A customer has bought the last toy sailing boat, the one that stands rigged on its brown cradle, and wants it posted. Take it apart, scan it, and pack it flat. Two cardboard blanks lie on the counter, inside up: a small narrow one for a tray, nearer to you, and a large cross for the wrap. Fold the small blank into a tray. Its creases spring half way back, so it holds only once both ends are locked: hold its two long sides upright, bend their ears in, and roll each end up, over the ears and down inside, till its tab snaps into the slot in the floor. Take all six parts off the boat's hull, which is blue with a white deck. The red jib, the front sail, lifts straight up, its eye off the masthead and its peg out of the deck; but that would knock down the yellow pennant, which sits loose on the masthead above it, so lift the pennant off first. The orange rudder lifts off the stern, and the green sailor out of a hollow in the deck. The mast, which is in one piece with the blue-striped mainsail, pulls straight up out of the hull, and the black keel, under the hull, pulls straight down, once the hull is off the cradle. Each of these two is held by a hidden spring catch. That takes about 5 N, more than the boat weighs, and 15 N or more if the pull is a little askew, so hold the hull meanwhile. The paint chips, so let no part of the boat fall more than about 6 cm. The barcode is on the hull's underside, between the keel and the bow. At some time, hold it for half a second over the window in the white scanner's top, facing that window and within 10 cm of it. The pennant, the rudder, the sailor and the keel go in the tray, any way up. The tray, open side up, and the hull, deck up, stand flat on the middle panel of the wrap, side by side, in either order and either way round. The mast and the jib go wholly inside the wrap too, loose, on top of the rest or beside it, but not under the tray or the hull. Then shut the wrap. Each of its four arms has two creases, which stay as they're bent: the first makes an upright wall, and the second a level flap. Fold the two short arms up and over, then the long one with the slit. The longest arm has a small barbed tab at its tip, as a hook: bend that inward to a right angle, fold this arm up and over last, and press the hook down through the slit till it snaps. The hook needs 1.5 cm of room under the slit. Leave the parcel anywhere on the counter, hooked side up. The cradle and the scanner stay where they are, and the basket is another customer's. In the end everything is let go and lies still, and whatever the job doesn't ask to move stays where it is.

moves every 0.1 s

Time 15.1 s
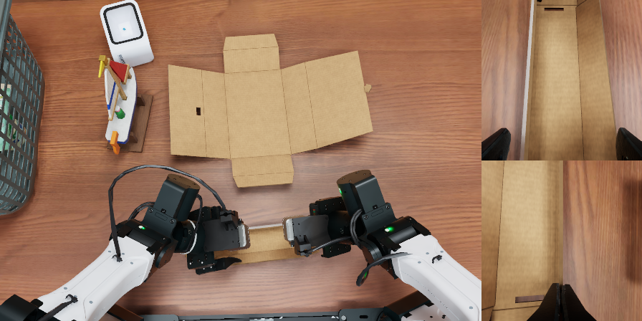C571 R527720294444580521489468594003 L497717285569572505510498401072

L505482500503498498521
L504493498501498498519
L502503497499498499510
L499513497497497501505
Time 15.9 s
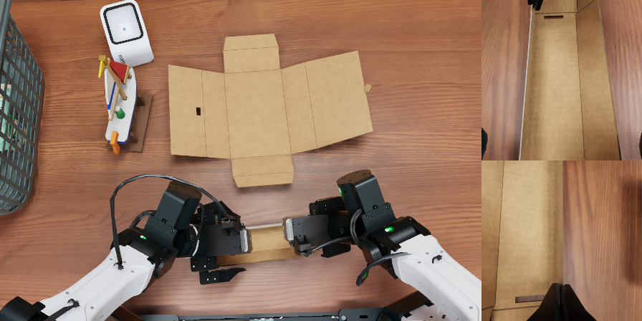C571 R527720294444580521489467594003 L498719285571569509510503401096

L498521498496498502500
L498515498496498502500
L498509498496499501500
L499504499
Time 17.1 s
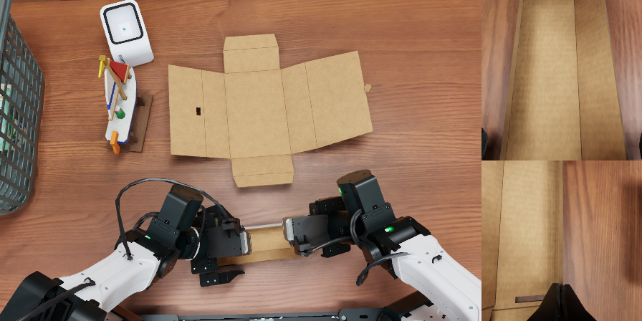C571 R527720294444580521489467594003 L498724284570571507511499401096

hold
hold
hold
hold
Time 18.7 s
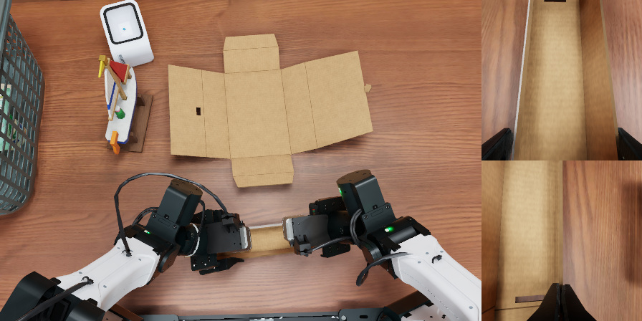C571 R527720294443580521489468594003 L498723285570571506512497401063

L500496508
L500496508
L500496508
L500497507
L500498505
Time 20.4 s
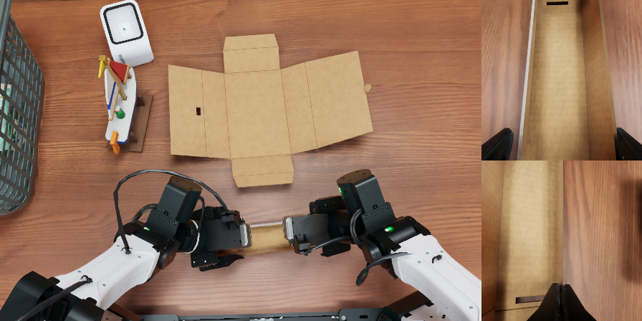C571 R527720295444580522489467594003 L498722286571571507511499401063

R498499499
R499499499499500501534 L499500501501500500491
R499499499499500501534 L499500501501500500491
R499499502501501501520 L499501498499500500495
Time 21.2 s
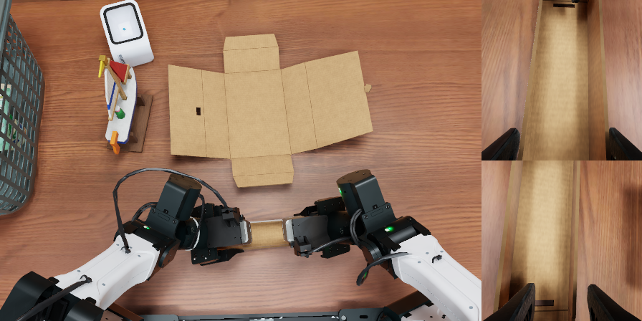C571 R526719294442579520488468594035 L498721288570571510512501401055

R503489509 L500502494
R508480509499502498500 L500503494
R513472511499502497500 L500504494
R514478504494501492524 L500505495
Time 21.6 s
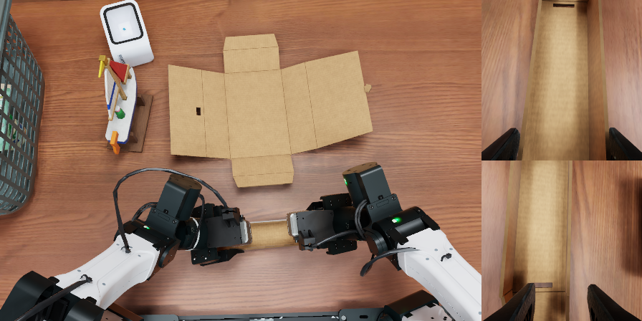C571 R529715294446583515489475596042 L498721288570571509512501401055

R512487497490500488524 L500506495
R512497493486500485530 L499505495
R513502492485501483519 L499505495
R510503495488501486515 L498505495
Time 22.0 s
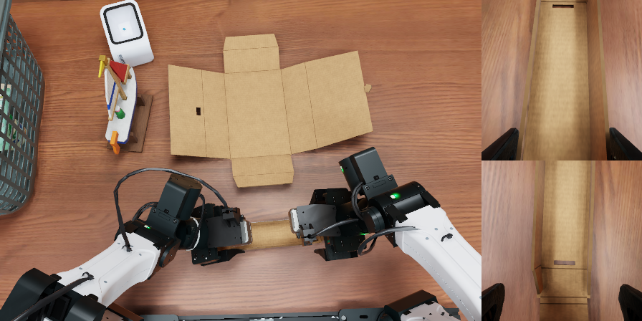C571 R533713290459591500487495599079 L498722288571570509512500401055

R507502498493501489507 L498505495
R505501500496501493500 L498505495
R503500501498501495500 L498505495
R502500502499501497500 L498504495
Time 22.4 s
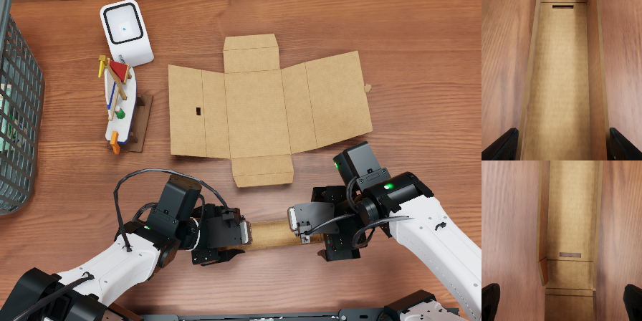C571 R535713290465593496487499599083 L498722288571570509512501401055

L498504496
L498504496
L498504496
L498504497
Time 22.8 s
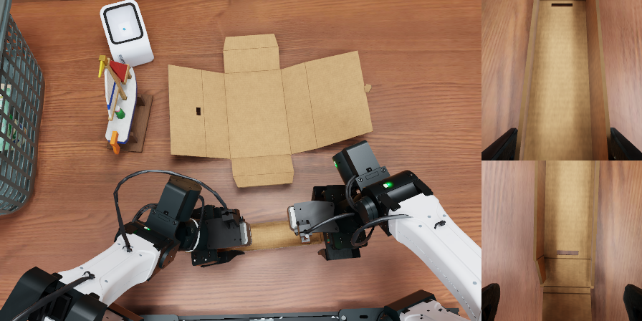C571 R535713290466594496487500599083 L498722287571570508511500401055

L499502498
hold
L500498502
L500498502
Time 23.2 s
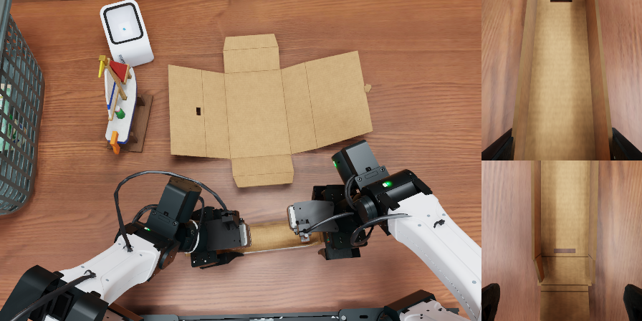C571 R535713290467594496488500599083 L498723287571570507511499401055

L500498502
L501498502
L501498502
L500498502
L500498503
L501498503
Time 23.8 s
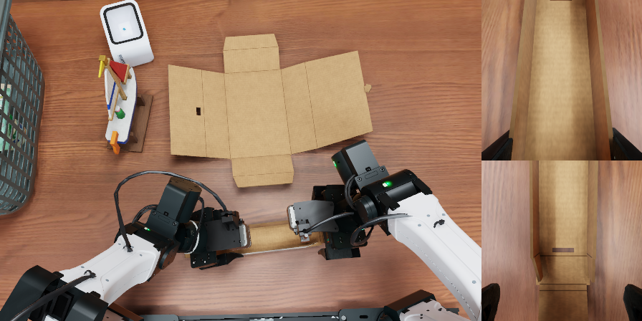C571 R535713290467594496488500599083 L497723286570571507511498401055

L501498503
L501498503
R501511498 L501498503
R503521496 L501498503
R503529496 L501498503
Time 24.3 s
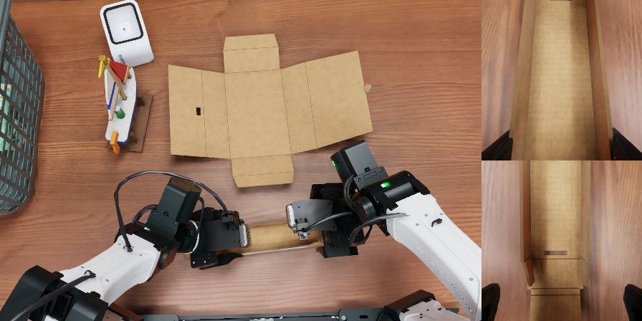C571 R534715291466594498488498599083 L497723286570571507511498401055

R502533493497500499500 L501498503
R502523494 L501498503
R504514491497500499500 L501498503
R504508491 L501498502
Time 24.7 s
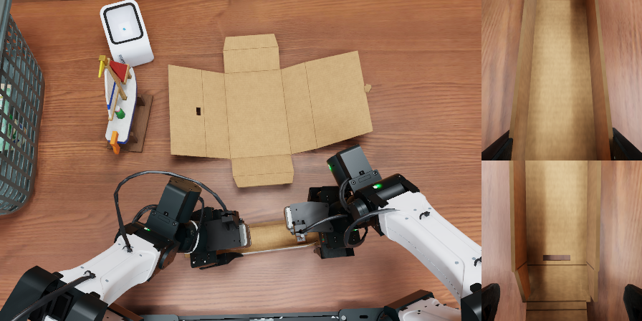C571 R534720292466594497487499599083 L497723286570571507512498401055

R503508492 L501498502
R503507492 L501498502
R503507492 L501498501
R503505494 L501498501
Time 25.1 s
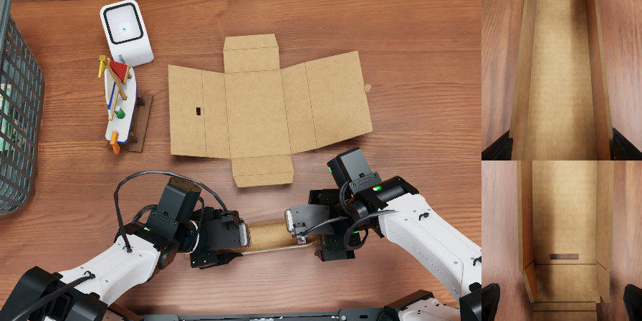C571 R535722290466594496487500599083 L497723287570571508512499401055

R501503497 L501498501
L501499501
L501499501
L502499500
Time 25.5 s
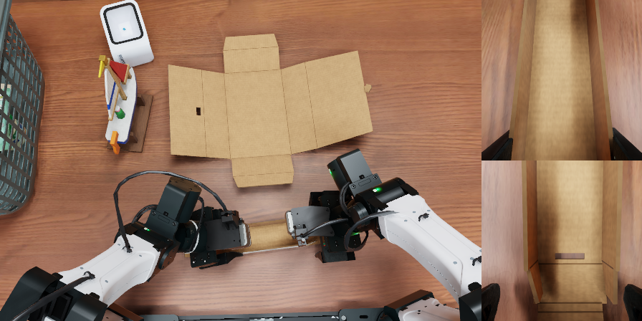C571 R535722290467594496487500599083 L497723287570571508512499401055

L502499500
hold
hold
hold
R500500500500500500483
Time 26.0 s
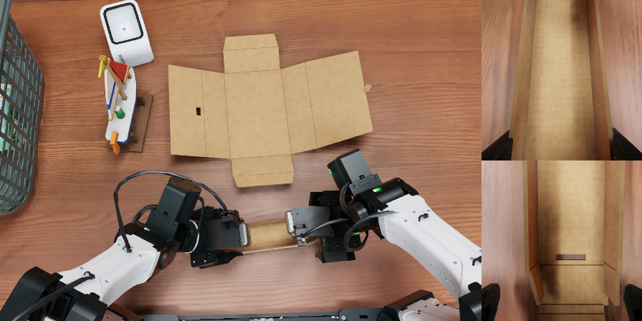C571 R535722290467594496488500599083 L497723287570571508512499401055

R500500500500500500483
R500500500500500500491
hold
hold
hold
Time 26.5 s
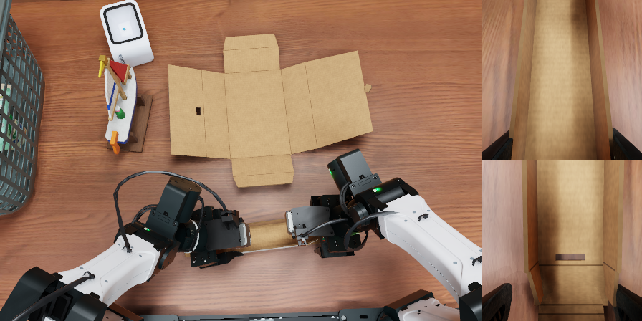C571 R535722290466594496488500599067 L497723287570571508512499401055

R499500499500500500481
R499500499500499500481
R497500499500499500477
R496500499500499500485
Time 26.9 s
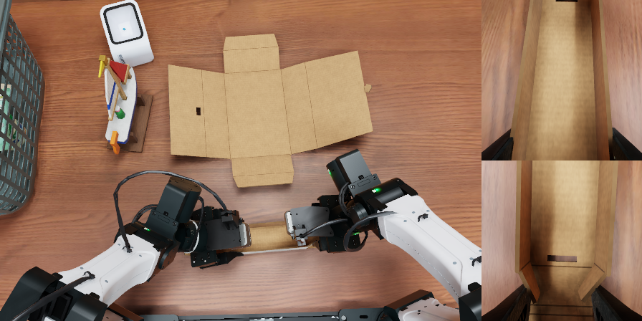C571 R535722290467594496487500599038 L497723287570571508512499401054

R495500499500500500486
R495500500500500500493
R496500501
R498500501
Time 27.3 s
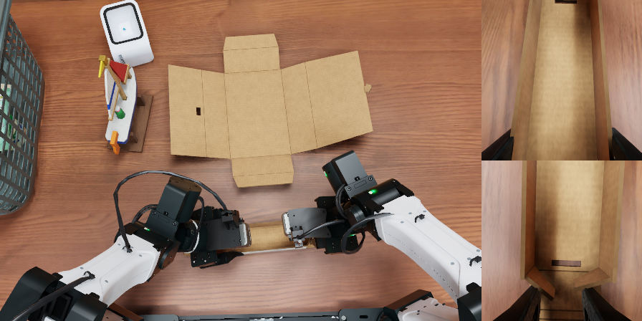C571 R534723289467594495487500599028 L497723287570571508512499401054

R498499502
R498499502
R498499502
R498499502
R499499502
R499498502
R499498502
R499498502
R499498502
R499498502
R499499502
R498498504
R498498506
R498498506
R498498505
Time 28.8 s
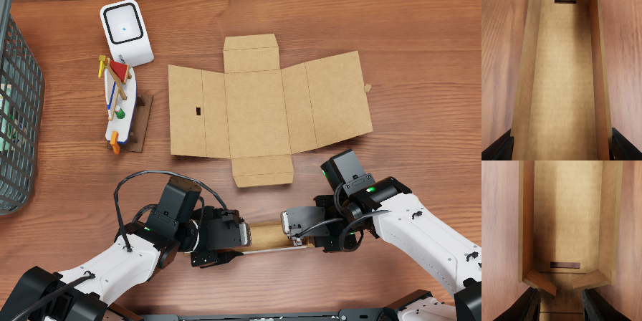C571 R533723290467594495487501599028 L497723287570571508512499401054

R499498504
R499498503
R499498503
R499498503
R499498503
R499498503
hold
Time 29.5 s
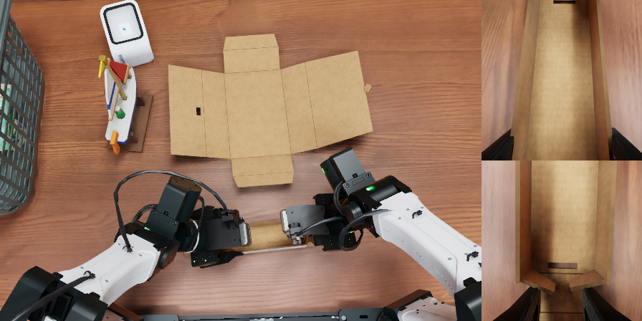C571 R533722290467594495487500599028 L497723287570571508512499401054

hold
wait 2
R503492500
R507484501
R513475502499505500500
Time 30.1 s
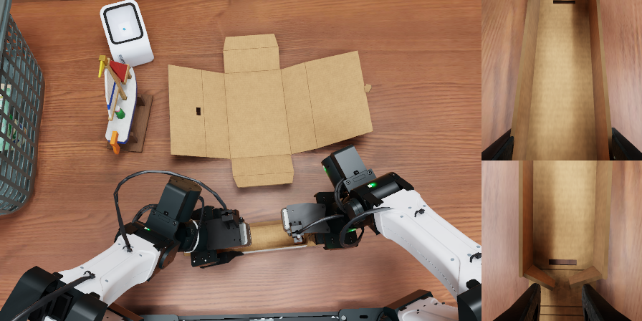C571 R534720290467594494488502599028 L497723287570571508512499401054

R519469503500509500500
R521478504497523498500
R520490504493536496500
R522499502488548494500
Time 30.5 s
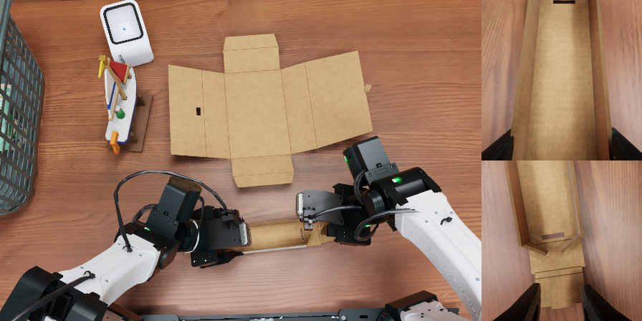C571 R539713292467594498511506599028 L497723287570571508512499401054

R525502500485555492500
R527503499484559491500
R528504498483560491500
R529504498484561491500
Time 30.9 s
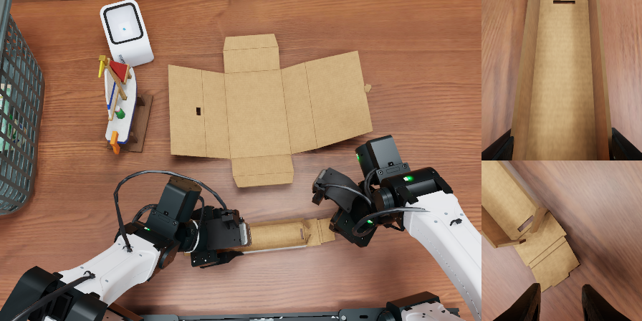C571 R545713293472596500561518577028 L497723287570571508512499401054

R529503499484561491500
R526505499485557491500
R524506500487553491500
R516513499490540492500
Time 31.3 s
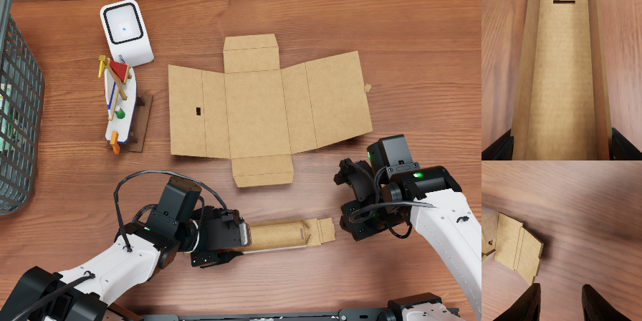C571 R551714293478598499592521532028 L497723287570571508512499401054

R510518498492528493500
R504525496495517495500
R502531490495510495500
R503525485494506495500
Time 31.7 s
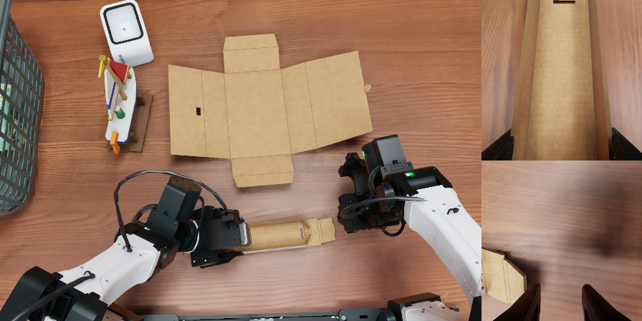C571 R550720296479598501597521515028 L497723287570571508512499401054

R506516484494503495500
R507510487496502495500
R507509488497501496500
R507509488497501496500
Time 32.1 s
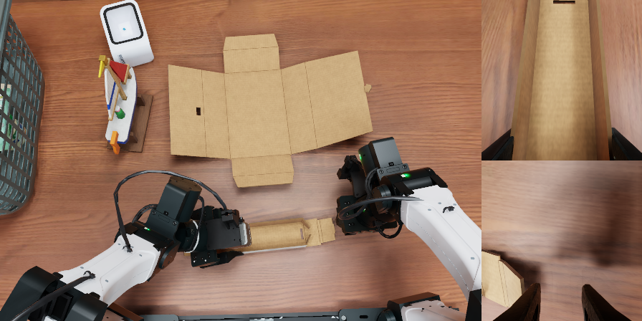C571 R550721295480598499597520513028 L497723287570571508512499401054

R507509489497501496500
R506506492498501496500
R504503496499500497500
R502501497
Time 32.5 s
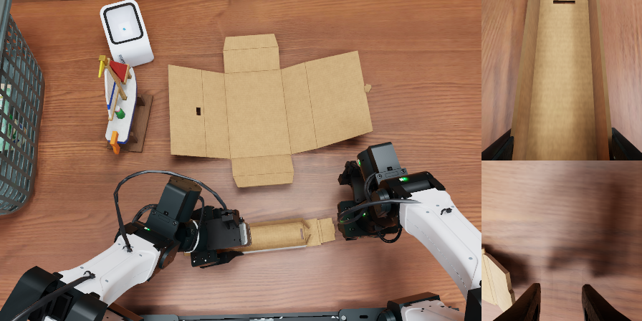C571 R551723293482598497598518512028 L497723287570571508512499401054

hold
hold
hold
hold
R492499499499500503500
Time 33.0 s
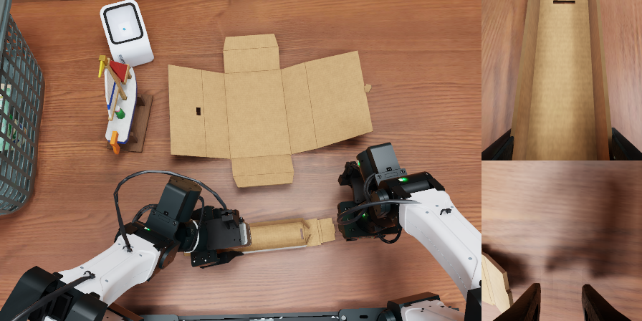C571 R551723293483599497598517512028 L497723287570571508512499401054

R484498498499500505500
R480494498498501512500
R478491498498502520500
R475489499497501529500
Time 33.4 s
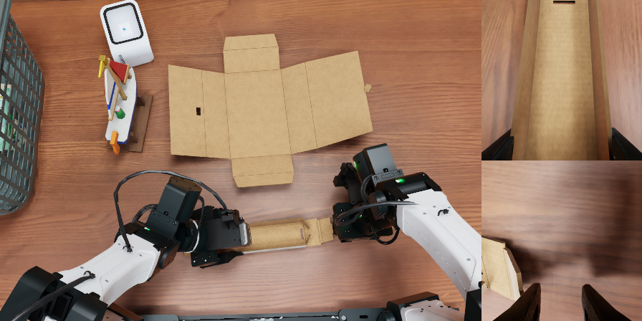C571 R548722292477597495597523511028 L497723287570571508512499401054

R472487499497500537500
R469488500498498542500
R467489498498497544500
R466490497499496539500
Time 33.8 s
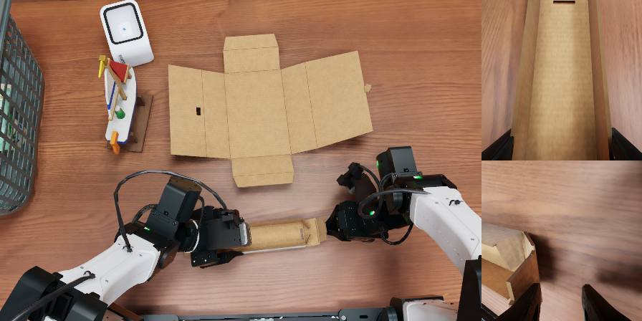C571 R541721291443581491581558504028 L497723287570571508512499401054

R467488499501496534500
R470488500502497524500
R473489500502499517500
R477491501501500511500
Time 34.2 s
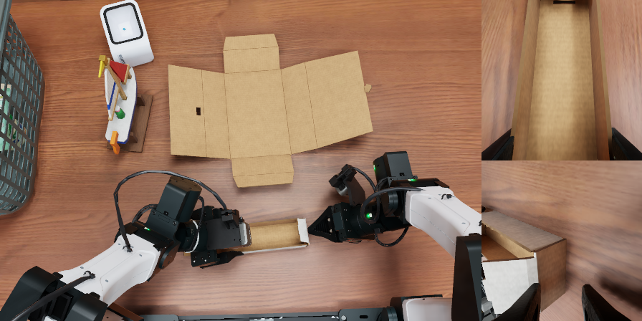C571 R533720290428569491569572508028 L497723287570571508512499401054

R480492499499500508500
R484494499501501489494
R488497499503501470494
R495502502505503454493
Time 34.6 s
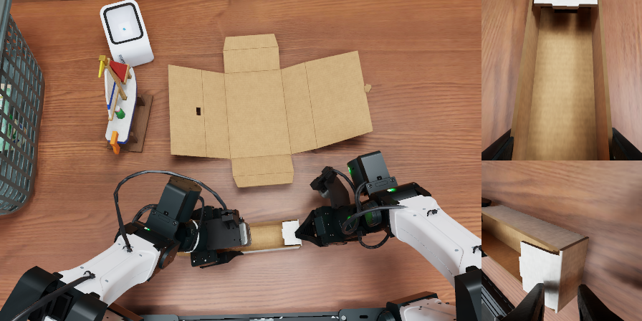C571 R527719287440579489577562515022 L497723287570571508512499401054

R504508509506508446500
R511510516509510446494
R513510517510511449495
R513508517509510465500
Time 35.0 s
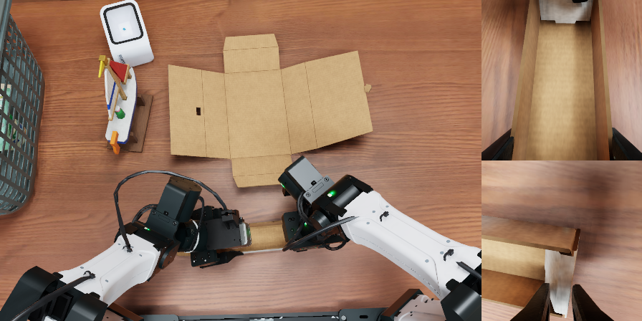C571 R526721287487599492598514517015 L497723287570571508512499401054

R511506516508508480500
R509502514506506490500
R507500512505504493500
R506500511504502495500
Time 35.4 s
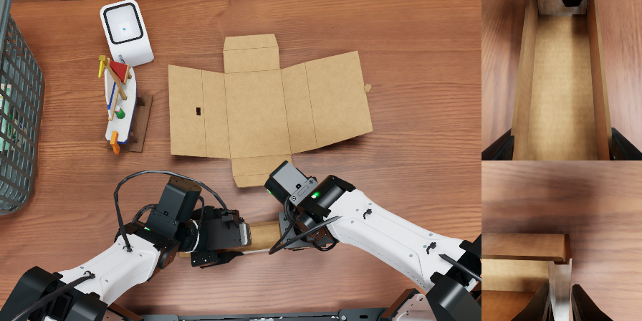C571 R528722288496600496599505513015 L498723287570571508512499401054

R505500510504501496500
R504499508503501497500
R502499506502500498500
R501499504
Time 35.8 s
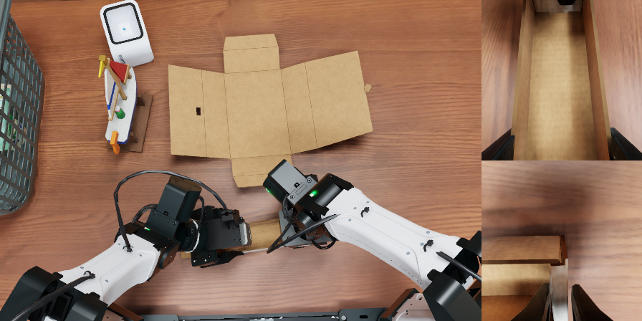C571 R528722289499600498599501512015 L498723287571570508512499401054

R500499503
R500499503
R500499502
hold
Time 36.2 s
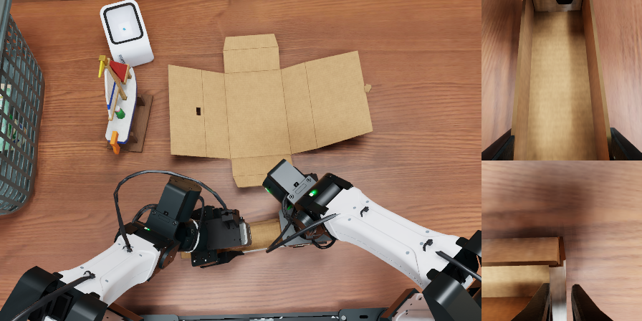C571 R529722290500600499599500512015 L498723287571570508512499401054

hold
hold
hold
R499499500500500501486
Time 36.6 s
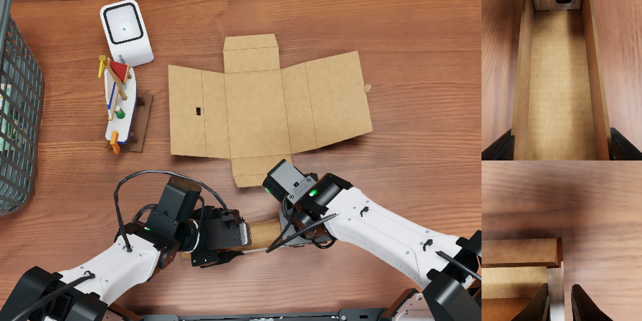C571 R529722290500600499599500513012 L498723287571570508512499401054

R500499501500501501486
R503500501500501499492
R502500501500501500492
R502500501501501500492
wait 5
R501500500500502500516
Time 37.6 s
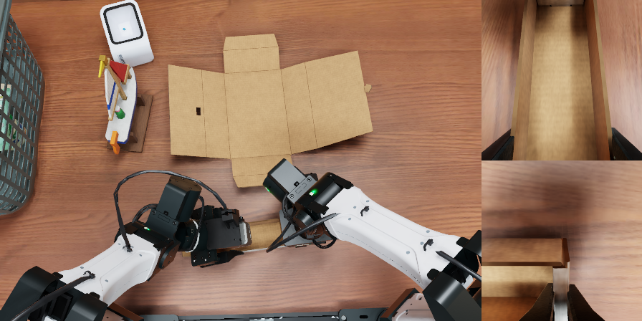C571 R529722290501600499599500513010 L497723287570571508512500401054

R501500500500502500516
R500500499500501500512
R496500495
R496501495498498502500
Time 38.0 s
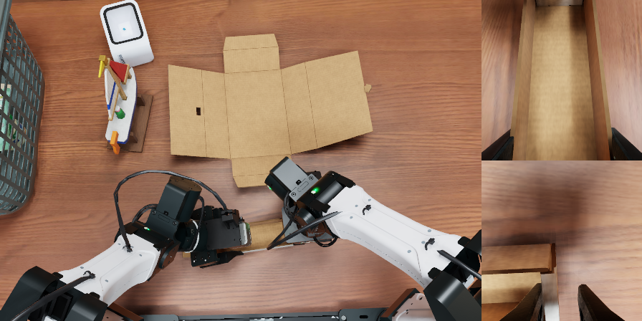C571 R530722291502600500599498510023 L497723287570571508512499401054

R496501495498498502500
R496490495498498502500
R497479495498498502500
R494468498501494504505
R490462504504490507505
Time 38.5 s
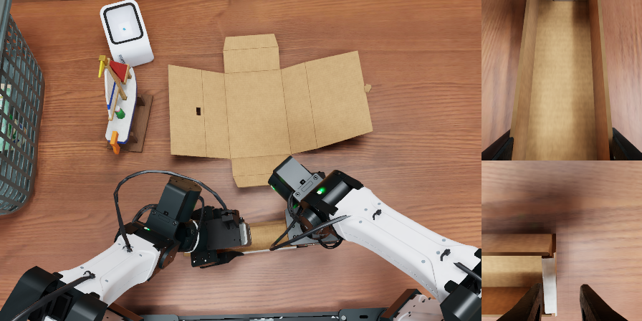C571 R531716289502600499599499511027 L498723287570571508512499401054

R485474505510476513515
R482487503513463518513
R484498497514453519519
R488505489513448517513
